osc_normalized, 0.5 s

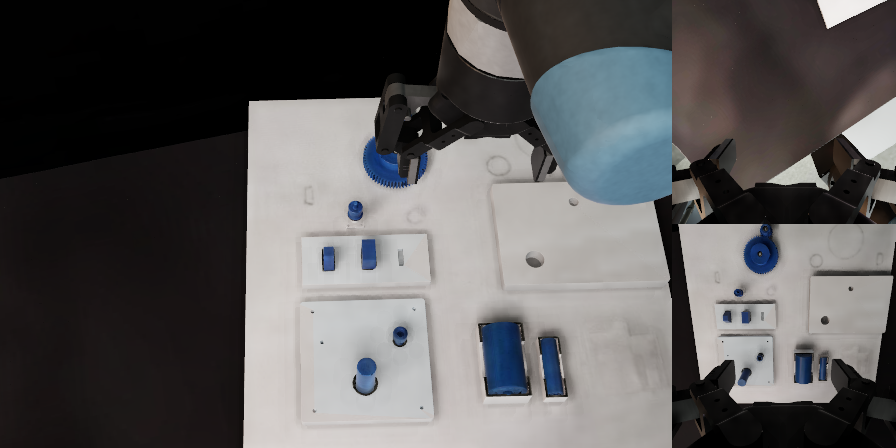R 493 -174 206, 0 0 -100, -29 -96 0, 85. L 323 246 308, -1 -2 -100, -66 -75 2, 85. Camera 186 35 789, 45 -15 -88, -32 -95 0

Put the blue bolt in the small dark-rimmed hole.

[0.000, -0.005, 0.009, 0.000, -0.003, 0.000, -1.00, 0.000, 0.000, 0.000, 0.000, 0.000, 0.000, -1.00]
